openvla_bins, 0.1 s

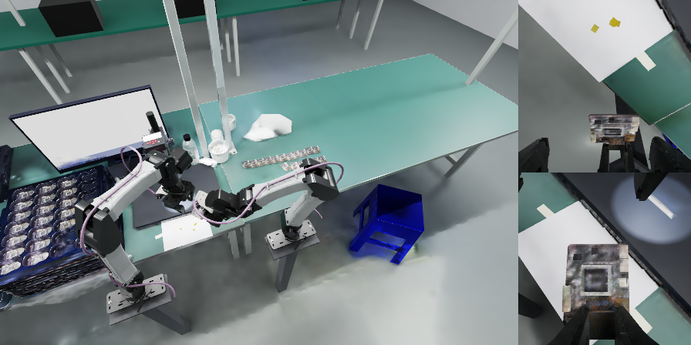R -210 158 983, -72 19 67, 32 -77 56, 14. L -275 124 954, 15 65 74, 34 -74 58, 54. Camera 1021, 0 -62 -78

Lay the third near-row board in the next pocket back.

128 128 128 128 128 128 20 129 129 130 128 128 128 156
